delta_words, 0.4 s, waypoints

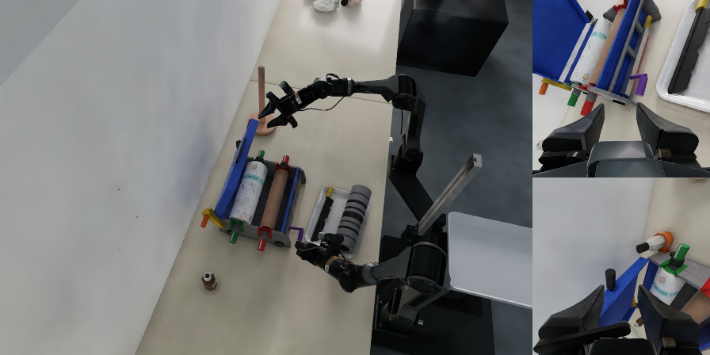R -1 963 858, -81 58 -11, 59 80 -14, 43. L 125 1131 461, -53 53 66, 78 62 13, 42. Camera 1234, 0 84 54, 100 0 0

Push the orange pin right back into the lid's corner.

R left 16 up 10 near 4 tipaway 1 tipleft 4 open 1 L left 37 up 18 near 33 tipaway 7 ccw 19 tipright 5 close 1
